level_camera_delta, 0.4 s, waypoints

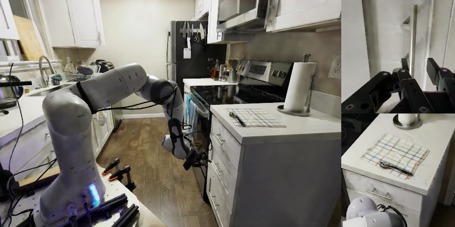R 234 689 906, 83 55 6, -55 83 -4, 32. Camera 362, -1 35 94, 100 2 0

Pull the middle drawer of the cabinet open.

R555536503500500500501
